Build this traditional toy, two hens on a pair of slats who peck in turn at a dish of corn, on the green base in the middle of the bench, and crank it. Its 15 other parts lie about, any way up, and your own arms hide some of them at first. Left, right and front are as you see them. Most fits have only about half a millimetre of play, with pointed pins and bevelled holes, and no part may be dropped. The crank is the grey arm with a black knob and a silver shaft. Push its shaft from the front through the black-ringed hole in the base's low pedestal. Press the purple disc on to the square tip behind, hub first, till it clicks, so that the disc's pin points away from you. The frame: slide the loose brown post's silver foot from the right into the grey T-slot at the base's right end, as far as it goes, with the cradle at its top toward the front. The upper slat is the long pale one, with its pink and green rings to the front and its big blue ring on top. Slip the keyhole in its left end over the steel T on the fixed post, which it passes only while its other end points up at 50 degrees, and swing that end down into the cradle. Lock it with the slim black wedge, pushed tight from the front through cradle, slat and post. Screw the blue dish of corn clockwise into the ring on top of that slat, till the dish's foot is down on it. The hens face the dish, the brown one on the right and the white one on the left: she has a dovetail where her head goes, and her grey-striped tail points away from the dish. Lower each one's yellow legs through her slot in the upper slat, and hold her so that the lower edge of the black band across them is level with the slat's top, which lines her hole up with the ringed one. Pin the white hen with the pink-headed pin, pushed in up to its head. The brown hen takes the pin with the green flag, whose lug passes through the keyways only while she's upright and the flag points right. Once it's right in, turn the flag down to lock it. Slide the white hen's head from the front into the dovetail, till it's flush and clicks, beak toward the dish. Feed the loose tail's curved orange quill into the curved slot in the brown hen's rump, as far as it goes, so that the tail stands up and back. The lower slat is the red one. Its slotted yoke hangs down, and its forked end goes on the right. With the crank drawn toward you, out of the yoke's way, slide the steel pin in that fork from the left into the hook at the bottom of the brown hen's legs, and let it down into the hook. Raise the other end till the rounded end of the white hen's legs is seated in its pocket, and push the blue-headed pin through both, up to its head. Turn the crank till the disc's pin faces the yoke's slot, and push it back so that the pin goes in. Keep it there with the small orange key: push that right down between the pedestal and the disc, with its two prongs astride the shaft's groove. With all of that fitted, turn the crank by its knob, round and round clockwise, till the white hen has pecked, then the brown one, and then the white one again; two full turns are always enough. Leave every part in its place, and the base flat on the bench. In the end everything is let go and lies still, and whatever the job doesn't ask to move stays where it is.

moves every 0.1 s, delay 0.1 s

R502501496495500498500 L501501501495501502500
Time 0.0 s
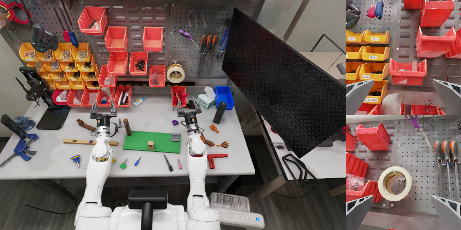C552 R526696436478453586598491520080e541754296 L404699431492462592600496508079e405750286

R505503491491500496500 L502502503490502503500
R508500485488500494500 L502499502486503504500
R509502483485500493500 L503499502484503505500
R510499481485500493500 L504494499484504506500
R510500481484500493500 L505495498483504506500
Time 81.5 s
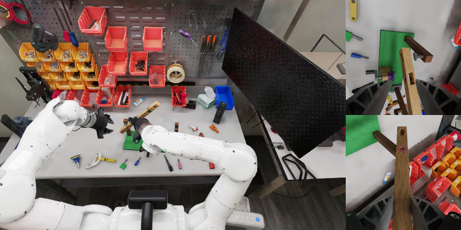C552 R457694392458555572424435505022e559635307 L429698381534586538487464593033e395629275

R501500502 L472515502505498509500
L468519501505497510500
L481513500503499507500
L480513500503499507500
L472515503505498509500
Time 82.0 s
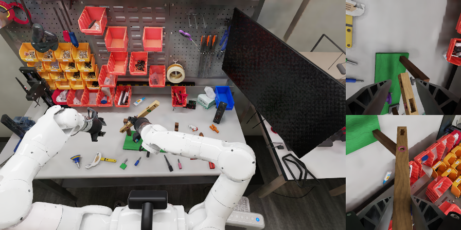C552 R457695393458555572423436505022e558635308 L417705383521586546490455589033e395629271

L470517501505498510500
L480512499503498507500
L484511499502498505500
L483510501503499505500
L484510500502499505500
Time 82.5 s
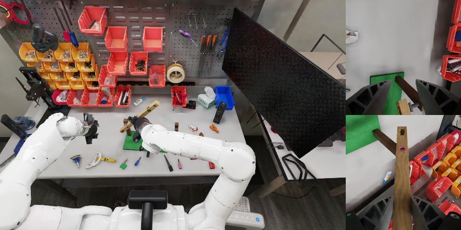C552 R457695393458555572423436505022e558635308 L405711384508584553494447585033e395629268

L488508499502499504500
L490507499501499504500
L492506499501499503500
L493504500
L493505499500500502500
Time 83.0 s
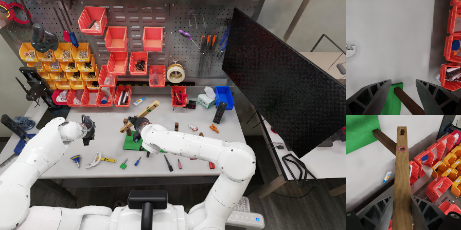C552 R457695393458555572423436505022e558635308 L399714385502583556496444583033e395629267

L493504500501500503500
L493505500
L496504499
L498502499
hold
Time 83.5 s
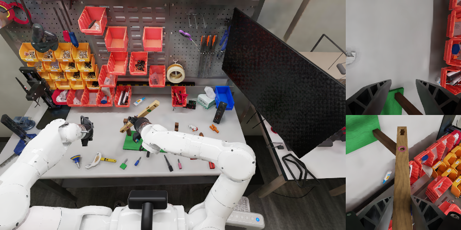C552 R457695393458555572423436505022e558635308 L397715385500582557497443582033e394630267

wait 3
R500500503500501501490
R501501505500502501490
R501501505
R500501503
R500502502
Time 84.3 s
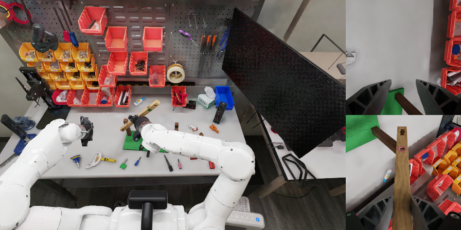C552 R458694395459555573424435506022e557636309 L396715385499582557497443582033e394630267

R499502502
R500501501
R501500501
R500499501
R499498502
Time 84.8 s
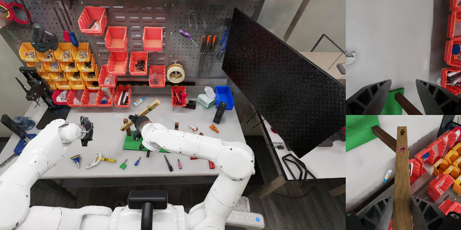C552 R458695396459555573424435506022e557636309 L396715385499582557497443582033e394630267

R498500502
R497501502
R499501502
R500500502
R500500503501501500490
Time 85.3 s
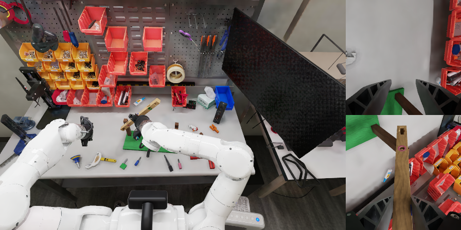C552 R458695397459555573424435506022e557636309 L396715385499582557497443582033e394630267

R500499504
R499500504
R499500504501501500490
R499501504
R500501504502501500490
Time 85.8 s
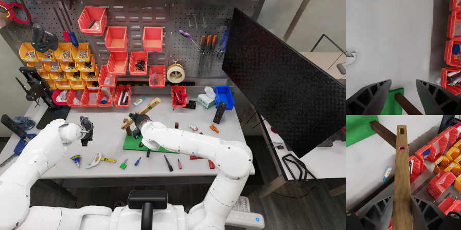C552 R458695399460554574424435507022e556636310 L396715385499582557497443582033e394630267

R500500504
R500499502
R499499503
R498499504
R499500504
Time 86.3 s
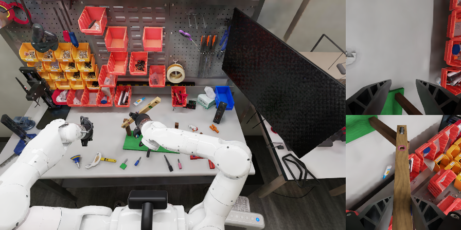C552 R458695401461553575424435506022e555636311 L396715385499582557497443582033e394630267

R499501503
R499500503
R500500503
R499499502
R499499501
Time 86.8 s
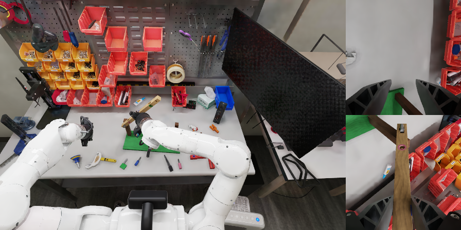C552 R458695402461553575424435506022e555637311 L396715385499582557497443582033e394630267

R499499500
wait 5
R502502499501500503490
R505505498501500506490
R507507498501500508490
R508508499501500508490
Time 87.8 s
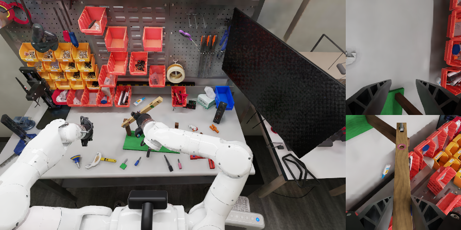C552 R460696402459550576428431506022e558639312 L396715385499582557497443582033e394630267

R508509499501500509490
R509510499500500510490
R510513498500499513490
R511516498501499515490
R510518498501500515490
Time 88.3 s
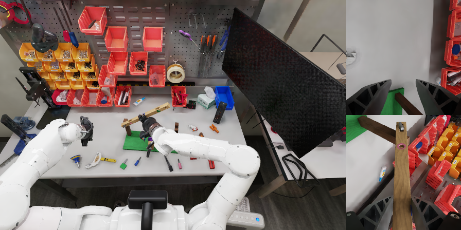C552 R464701402450540577442418505022e569647314 L396715385499582557497443582033e394630267

R509518498500500515490
R508518497500499515490
R507519497500499515490
R506519497500499514490
R505518497501500513490
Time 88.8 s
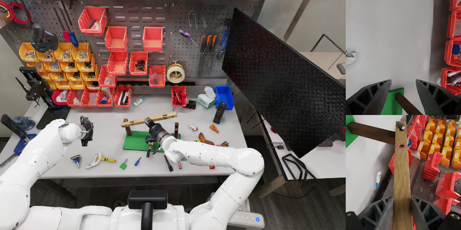C552 R469709402441524577466406503022e579662316 L396715385499582557497443582033e394630267

R503513497500500509490e509527503
R501511498500499507490
R501509499500499507490
R501509498500499507490
R501508498500500506490
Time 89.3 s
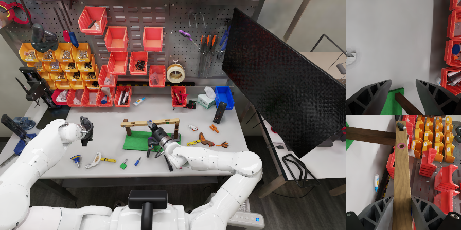C552 R471715402438513578481402502022e583674318 L396715385499582557497443582033e394630267

R500507498500500505490
R500507499500499505490
R500507499500499505490
R500504498499500503490
R499502498
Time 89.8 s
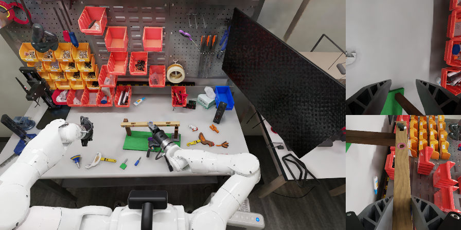C552 R471718402438508578489401501022e583679319 L396715385499582557497443582033e394630267

R499501498
hold
hold
hold
hold
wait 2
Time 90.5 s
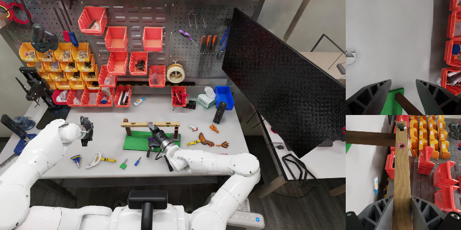C552 R471718401438508578489401502022e583680319 L396715385499582557497443582033e394630267

R499501500
R499501500499500501490
R499502500499501502490
hold
R499501500500501501490
R499501501
R499502501500500502490
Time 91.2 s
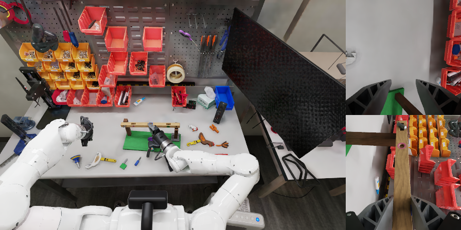C552 R471719401439508579492400503022e583681319 L396715385499582557497443582033e394630267

R499502500
R499502500500500502490
R499503500500500503490
R499503500500500503490
R499504500500500503490
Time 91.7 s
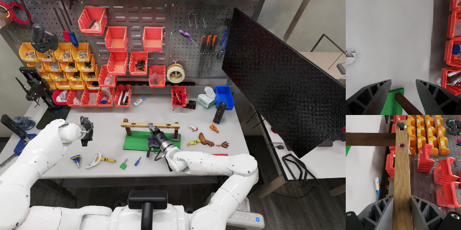C552 R471721401439505579496400503022e583684319 L396715385499582557497443582033e394630267

R499504500501500503490
R499504500501500503490
R499504501500500503490
R499504501500499503490
R499502500
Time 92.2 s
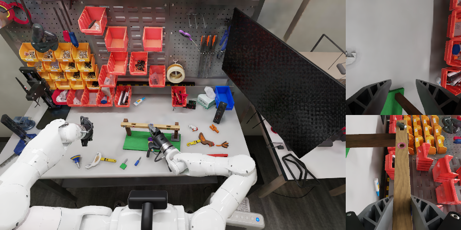C552 R471723401439501579501400503022e583687320 L396715385499582557497443582033e394630267

R499502500
R499502500
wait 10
R499502500500500500514
R499502500500500500509
R499502500500500500507
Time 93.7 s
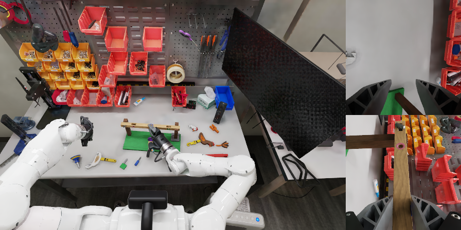C552 R471723401438500578503400503027e583688320 L396715385499582557497443582033e394630267

R502501502
hold
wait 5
R508500490 L513505496500503503500
R516499479 L527509492499506506500
R520499476 L536511489498509507500
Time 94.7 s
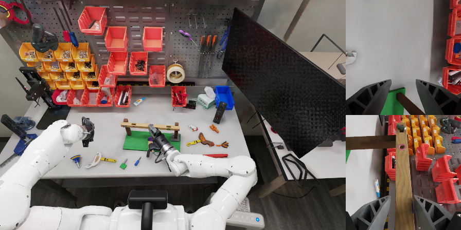C552 R473723399438500579503400503031e584688318 L399717384499582557501443582033e395629267

R518499478 L535510489498509507500
R516499481 L532511489498508507500
R510499487 L521507494499506504500
R512499490 L517506495499505503500
R514499490 L516505495499504504500
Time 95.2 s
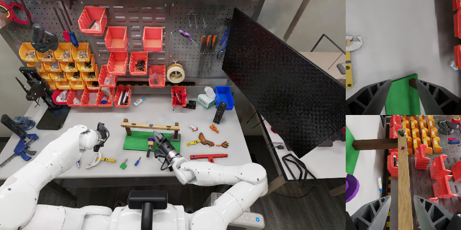C552 R481723390438500579503400503031e592687310 L413721379498584555516446583033e400626268

R515499490 L517506494499504504500
R511499491 L514505496499504503500
R509499493 L511504497499503502500
R507499494 L509502498
R506499495 L508502498500502502500
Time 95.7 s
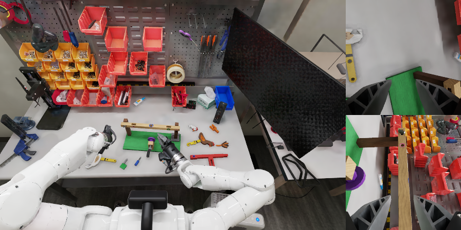C552 R487723386438500579503400503031e597687302 L420723377497584554524448582033e403625270

R506499495 L508502498499502502500
R506499495 L507502497499502502500
R506499495 L507502497
R503499497 L504502498
L502501500
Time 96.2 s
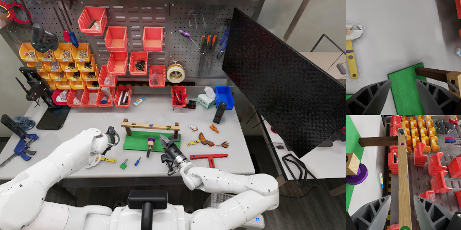C552 R490723384438500579503400503031e599687298 L423725376496585553527450582033e404624271

hold
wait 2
Le487507501
Le474514502
L502500500e469519503
Le468521504
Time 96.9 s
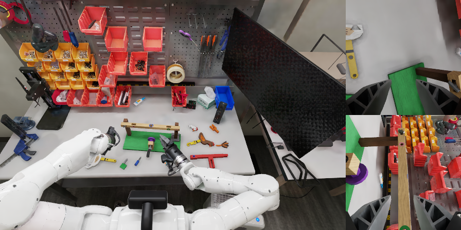C552 R490723383438500579503400503031e599687298 L423725376496585553527450582033e398627271

Le466525505
Le465529506
L500498501e464533507
L500498501e472527506
L499498501
